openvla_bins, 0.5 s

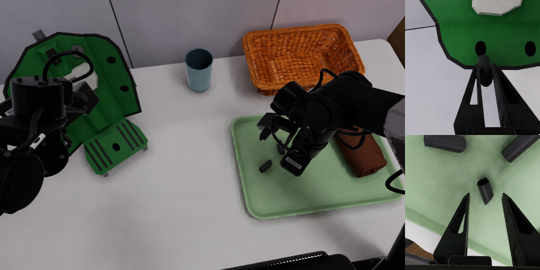R 219 65 666, 0 44 90, 62 -71 34, 32. L -310 -36 517, -52 -38 77, 38 70 60, 13. Camera 674, 0 -44 -90

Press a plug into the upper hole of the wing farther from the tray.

128 128 128 129 117 105 87 120 124 136 126 128 128 0
